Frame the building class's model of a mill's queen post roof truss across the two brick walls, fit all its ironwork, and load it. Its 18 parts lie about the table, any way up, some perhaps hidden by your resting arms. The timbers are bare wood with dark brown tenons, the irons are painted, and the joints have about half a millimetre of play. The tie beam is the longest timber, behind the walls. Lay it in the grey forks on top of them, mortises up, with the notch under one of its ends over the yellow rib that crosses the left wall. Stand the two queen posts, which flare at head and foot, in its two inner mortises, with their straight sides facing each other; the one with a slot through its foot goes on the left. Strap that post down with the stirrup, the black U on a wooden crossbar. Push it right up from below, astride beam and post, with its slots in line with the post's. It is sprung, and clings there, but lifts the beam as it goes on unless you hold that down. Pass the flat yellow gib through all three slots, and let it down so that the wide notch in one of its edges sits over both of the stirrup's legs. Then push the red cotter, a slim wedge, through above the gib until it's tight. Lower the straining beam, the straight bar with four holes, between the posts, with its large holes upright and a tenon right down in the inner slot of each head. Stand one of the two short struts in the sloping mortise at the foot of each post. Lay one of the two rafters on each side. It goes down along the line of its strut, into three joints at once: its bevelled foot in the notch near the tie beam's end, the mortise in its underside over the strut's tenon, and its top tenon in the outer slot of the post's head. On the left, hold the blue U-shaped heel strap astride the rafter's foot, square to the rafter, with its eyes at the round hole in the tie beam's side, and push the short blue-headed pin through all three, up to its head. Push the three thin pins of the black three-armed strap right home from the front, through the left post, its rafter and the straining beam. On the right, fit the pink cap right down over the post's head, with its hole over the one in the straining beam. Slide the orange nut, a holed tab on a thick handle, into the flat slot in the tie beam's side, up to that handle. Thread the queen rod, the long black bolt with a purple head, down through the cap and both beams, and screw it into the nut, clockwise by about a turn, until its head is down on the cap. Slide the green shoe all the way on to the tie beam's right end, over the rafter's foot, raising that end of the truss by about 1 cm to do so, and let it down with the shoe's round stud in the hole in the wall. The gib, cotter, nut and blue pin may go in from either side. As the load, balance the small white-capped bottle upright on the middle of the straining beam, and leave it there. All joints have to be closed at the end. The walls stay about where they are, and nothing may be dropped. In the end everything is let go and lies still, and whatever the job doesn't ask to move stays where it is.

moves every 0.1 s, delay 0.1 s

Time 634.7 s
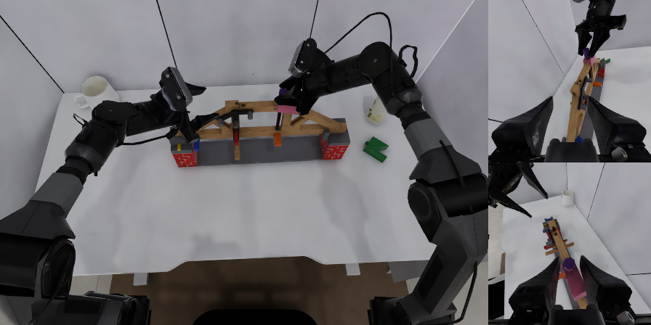C563 R515641364427564522530502595034 L481639358572544553544531416059

hold
hold
R500500500500500500466
R500500500500500500466
R500501500500500500482
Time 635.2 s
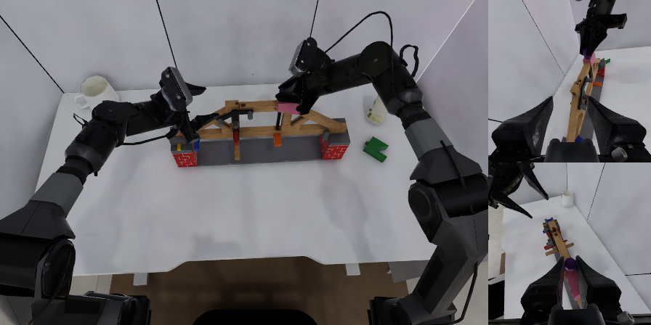C563 R515641364427564522530502595018 L481639358572544553544531416059

R500500500500500500484
R500500500500500500484
R500501500500500500484
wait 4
R500501500500508500490
R500501501500515501490
R501501503500522501490
R501502504499524500490
R501502504499525500490
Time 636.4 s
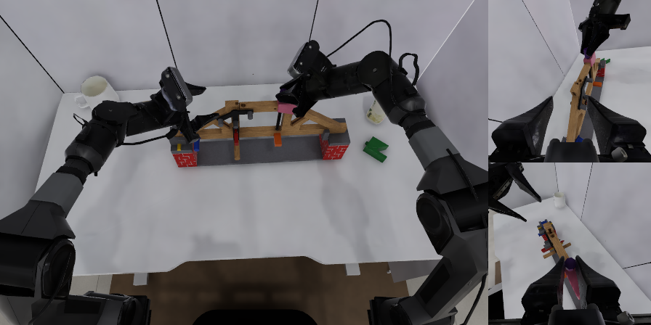C563 R516641364430564533544502590018 L481639358572544553544531416059

R501502504499525500490
R501502503500525500490
R501502503500525500490
R501501503500523501490
R502501503500522501490
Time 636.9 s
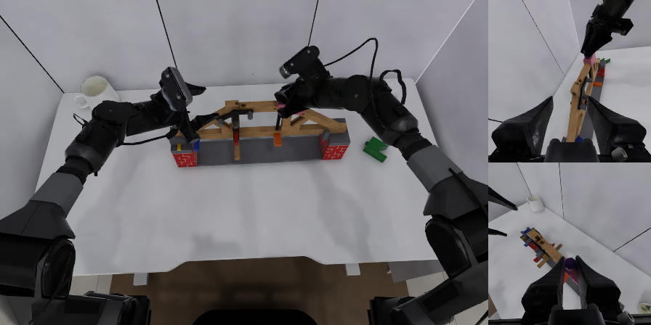C563 R516641365446564554572502570018 L481639358572544553544531416059

R502501503500520501490
R501501502500519501490
R501501502500519500490
R501502502500519500490
R501502502500519500490
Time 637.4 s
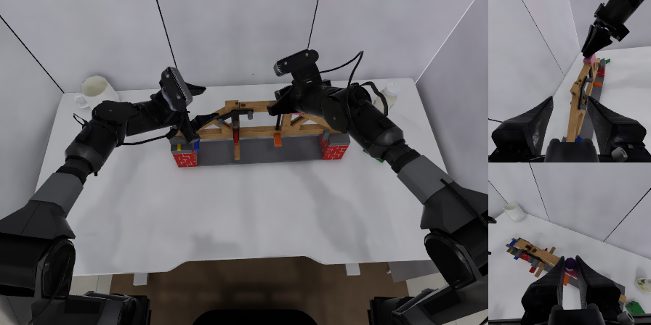C563 R516641366462565566588503548018 L481639358572544553544531416059

R502502502500520500490
R502502502500522500490
R502502503500523500490
R502502502500524500490
R502502502500525500490
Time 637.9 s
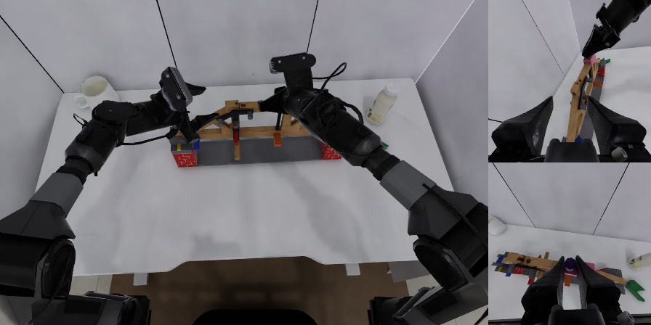C563 R517641366482565574598503521018 L481639358572544553544531416059

R502501502500525500490
R502501502500525500490
R503501501500525500490
R502501501501525500490
R502501500501517500490
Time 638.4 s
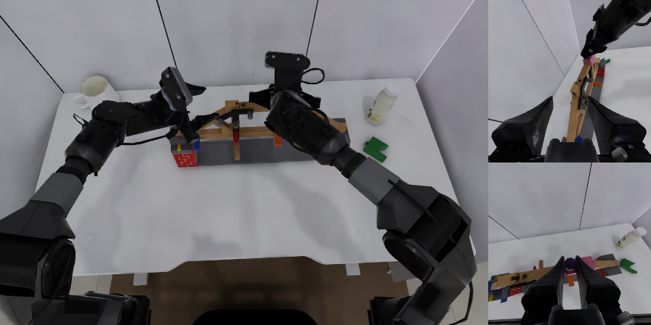C563 R518641367508566575599503487018 L481639358572544553544531416059

R501501500501509500490
R500501501501504499490
R500501501501503499490
hold
R500501501501501500517
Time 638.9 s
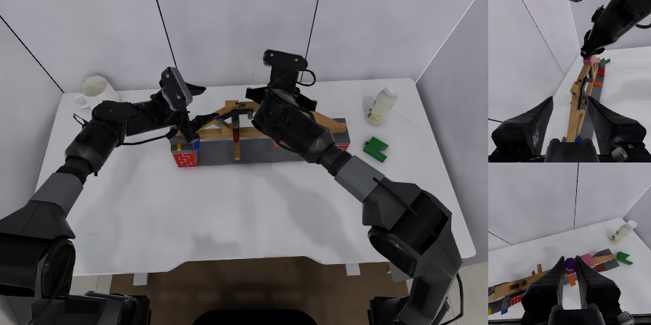C563 R518641367515566574597503478018 L481639358572544553544531416059

R501500500500499501518
R501501500500499500513
hold
R499499501501490500500
R499498501501483500500
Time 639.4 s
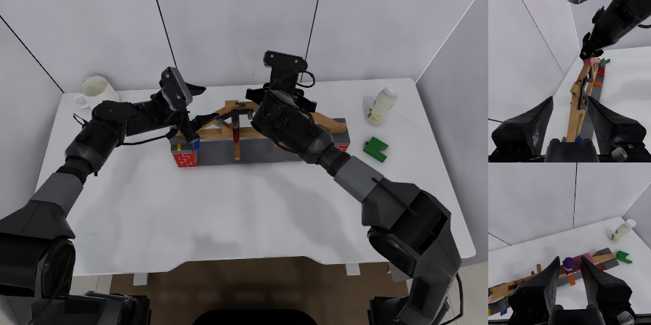C563 R518642367515566574597503477034 L481639358572544553544531416059

R498498502502477499500
R497497502502475499500
R496497502502475499500
R496496501502474500500
R496496501502474500500
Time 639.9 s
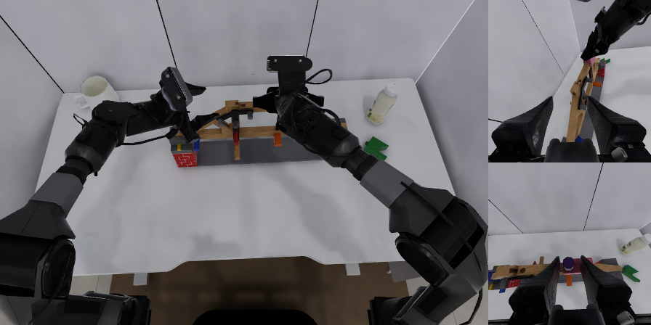C563 R518643367494566575600502506034 L481639358572544553544531416059

R496496500503475500500
R496496500503476500500
R496496500503478500500
R497495500503479501500
R497494500503480501500
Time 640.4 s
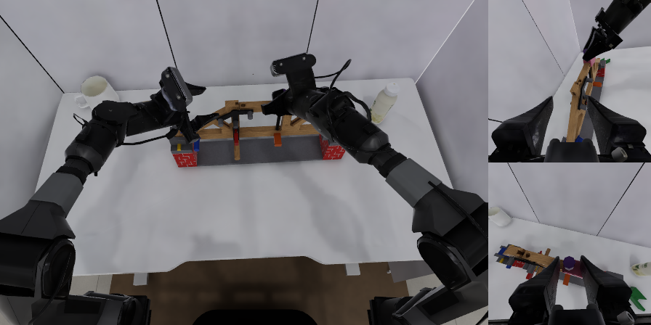C563 R517643366473566570594502534034 L481639358572544553544531416059

R497494500503481501500
R497494500503482501500
R498493500503481501500
R499494501503481501500
R499494500503479501500
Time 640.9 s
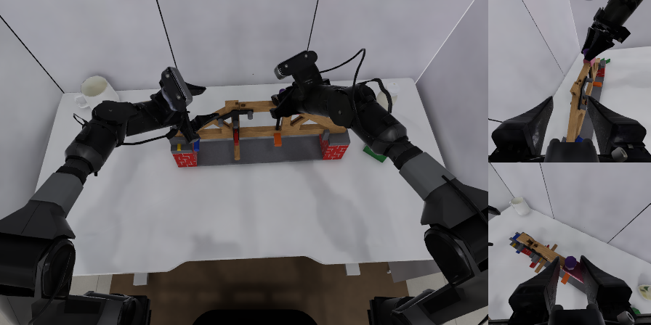C563 R516643365454566559580502560034 L481639358572544553544531416059

R498496501503478500500
R497497500502477500500
R498498500502476500500
R498498499502476501500
R499497499502476501500
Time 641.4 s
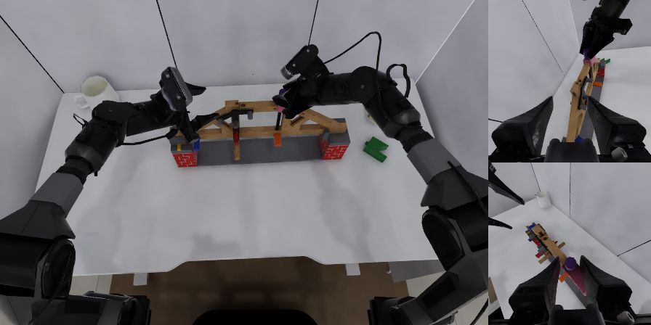C563 R516642365437565543558502582034 L481639358572544553544531416059

R499497499501476501500
R499497499501476501500
R499498499501484501500
R499498499501491501500
R499497500501497502500
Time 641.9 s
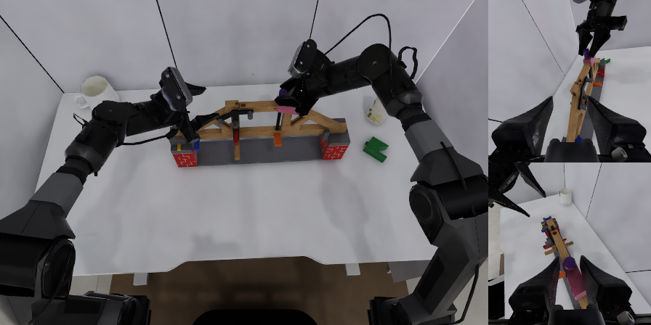C563 R516642364428565523533502594034 L481639358572544553544531416059

R499496501
R500497501
R500497501
R500498501
hold
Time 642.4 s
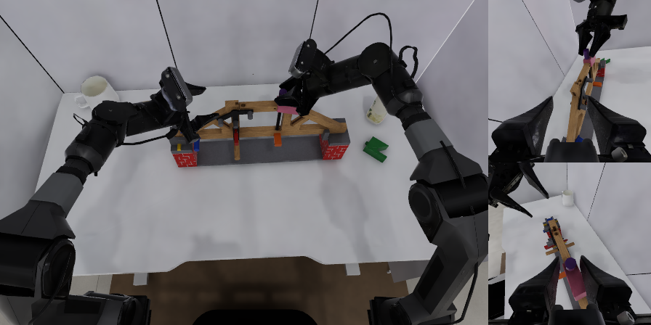C563 R515642364427564522530502595034 L481639358572544553544531416059

hold
hold
R501500501500500500466
R501500501501500500466
R500500501501500500482
